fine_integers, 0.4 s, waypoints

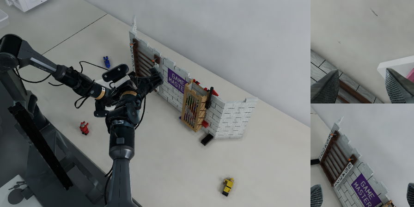R 278 -62 377, 78 54 -32, 62 -58 53, 100. L 301 99 79, 57 -21 -80, -37 80 -47, 56. Camera -108 -512 1010, 43 43 -79, 70 -71 -1
27842,-6178,37725,-21029,-14318,-18294,9960,30078,9931,7870,-6961,24725,-5072,5567

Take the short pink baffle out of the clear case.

27839,-6183,37700,-21032,-14322,-18289,9960,28536,17644,6583,-4398,24895,1541,5630
